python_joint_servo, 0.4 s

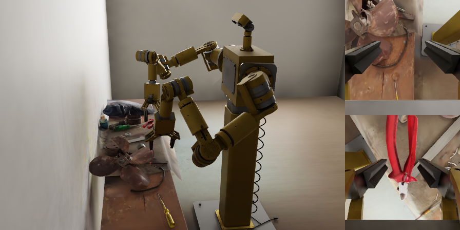R joints -25 75 52 -79 53 120 -8, 431 -168 138, 3 9 -100, 90 -44 -1, 63. L joints 28 51 -63 -101 -86 109 20, 413 307 193, 4 -51 -86, -100 -8 0, 81. Camera 522 1772 886, -10 -93 -34, -99 11 0
right.servo_j([-0.428, 1.305, 0.900, -1.387, 0.918, 2.089, -0.136])
right.gripper.move(0.063)
left.servo_j([0.487, 0.885, -1.099, -1.768, -1.493, 1.896, 0.356])
left.gripper.move(0.081)

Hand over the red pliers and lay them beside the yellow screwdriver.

right.servo_j([-0.309, 1.543, 0.842, -1.061, 0.854, 1.993, -0.441])
right.gripper.move(0.021)
left.servo_j([0.389, 1.143, -0.922, -1.722, -1.375, 1.819, 0.211])
left.gripper.move(0.082)
